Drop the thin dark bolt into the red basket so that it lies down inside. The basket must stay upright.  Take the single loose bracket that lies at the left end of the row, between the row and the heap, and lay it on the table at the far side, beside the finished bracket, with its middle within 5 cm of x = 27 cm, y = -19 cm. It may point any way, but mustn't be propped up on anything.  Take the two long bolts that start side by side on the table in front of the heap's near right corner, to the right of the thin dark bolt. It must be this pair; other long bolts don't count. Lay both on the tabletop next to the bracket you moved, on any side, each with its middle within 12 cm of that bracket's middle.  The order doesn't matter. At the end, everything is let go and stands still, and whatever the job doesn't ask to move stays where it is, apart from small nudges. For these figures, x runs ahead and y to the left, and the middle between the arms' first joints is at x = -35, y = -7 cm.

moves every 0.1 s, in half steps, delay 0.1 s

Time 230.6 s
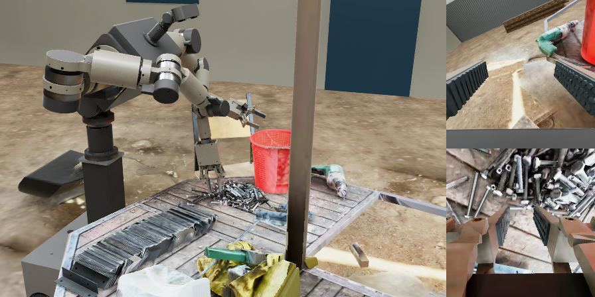C520 R490703685514599498597486481030e457580644 L546674802589534471459532415076e472626887

R445496518505548515500e493484515
R454496513505542513500e494486513
R463496509503534509500e495488510
R474496505500524506500e496492508
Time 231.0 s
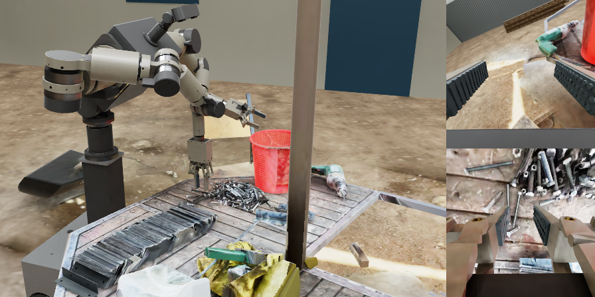C520 R479702689502600500585498448030e456577647 L546674802589534471459532415076e472626887

R486498503499514504500e498496505
R494500502e499500503
hold
hold
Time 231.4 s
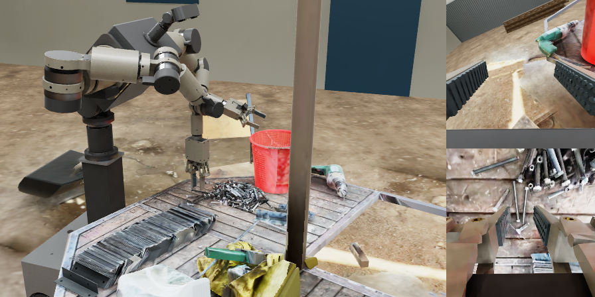C520 R476702689500600500580500440030e456577648 L546674802589534471459532415076e472626887

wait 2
R500508500
R500516500
R500520500
R500524500
R497524499
